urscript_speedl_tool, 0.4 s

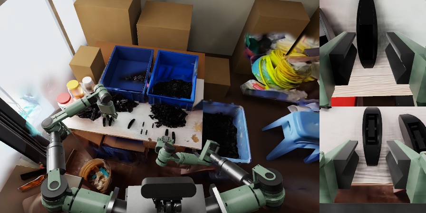R 59 1168 535, 11 70 70, 99 0 -15, 30. L -323 1153 677, 0 100 0, 99 0 -16, 30. Camera 1188, 1 83 56, 100 -1 0

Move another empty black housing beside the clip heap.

speedl(in_tool([0.000, 0.001, 0.001, 0.00, 0.00, 0.00]), a=5) # right
rq_move(147) # right
speedl(in_tool([-0.002, 0.003, 0.030, 0.00, 0.00, 0.00]), a=5) # left
rq_move(148) # left
